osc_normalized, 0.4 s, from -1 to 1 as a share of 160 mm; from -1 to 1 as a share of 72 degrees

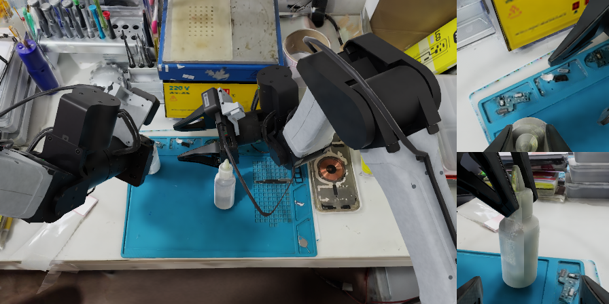R 340 62 61, -18 98 -10, 98 18 -2, 59. L 318 125 99, 62 -30 -73, -44 -90 -1, 20. Camera -2 -3 697, 45 -2 -89, -1 -100 2

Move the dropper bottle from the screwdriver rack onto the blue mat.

[0.000, 0.000, 0.000, 0.000, 0.000, 0.000, -0.22, 0.000, 0.006, -0.002, 0.002, 0.001, 0.000, 0.75]
